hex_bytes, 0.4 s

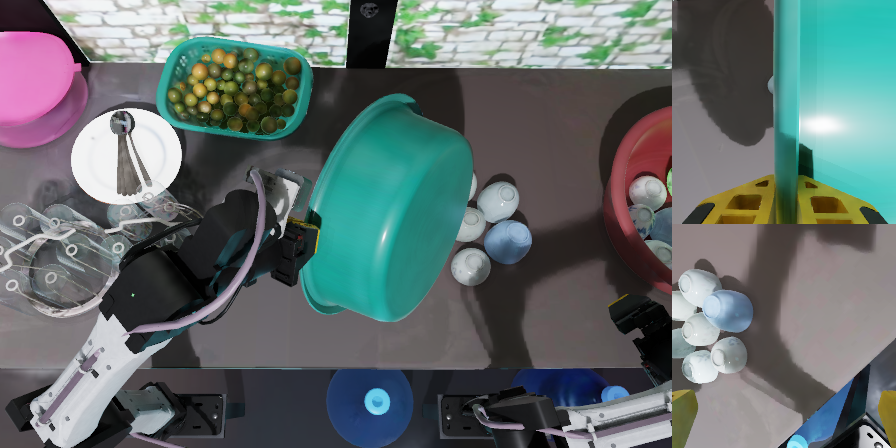R 474 840 104, 0 85 53, 59 43 -69, 93. L -41 678 220, 55 67 50, 82 -32 -48, 7. Camera 1084, 0 95 32, 100 0 0

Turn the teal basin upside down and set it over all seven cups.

8008008008008008000047CA8C99865639811B9FFF
